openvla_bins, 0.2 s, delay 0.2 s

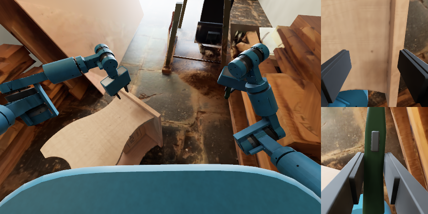R 350 -90 707, 17 25 95, 90 35 -25, 21. L -221 -78 809, 3 48 88, 66 -67 34, 54. Base. Camera 1262, -1 -59 -81

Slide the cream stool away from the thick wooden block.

128 128 128 128 128 128 0 128 128 128 128 128 128 192 134 124 129
